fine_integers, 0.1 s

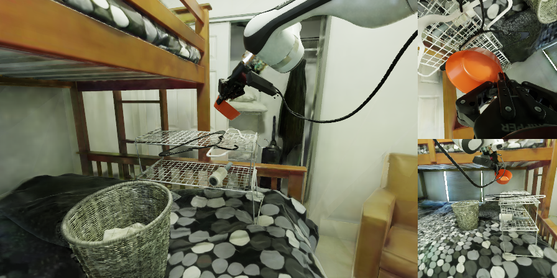R 741 80 538, 65 30 -70, -16 95 25, 5. Camera 82 521 556, 84 -50 -21, -51 -86 0
74073,7951,53828,-820,23843,3821,461

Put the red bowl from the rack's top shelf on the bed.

68545,8694,52227,-182,24560,2828,0
